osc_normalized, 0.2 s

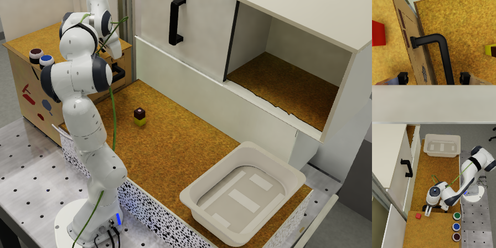R 385 -376 243, -2 -13 -99, -98 22 -1, 79. Camera -886 638 1258, 47 -59 -65, -74 -67 6

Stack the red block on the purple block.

[0.165, -0.016, 0.054, 0.056, -0.004, -0.038, -1.00]
